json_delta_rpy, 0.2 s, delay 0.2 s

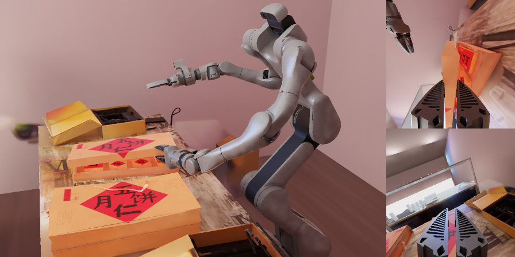R 431 -500 355, 96 -18 -20, -24 -89 -38, 21. L 481 -197 113, 24 -95 -18, -6 17 -98, 38. Base. Camera 983 1627 919, -33 -88 -34, -94 35 0

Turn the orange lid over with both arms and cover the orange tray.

{"right": {"grip": 0.18}, "left": {"position": {"x": -6.1, "y": 0.1, "z": -0.5}, "rotation": {"roll": 0.0, "pitch": 0.0, "yaw": -0.2}, "grip": 0.00}}
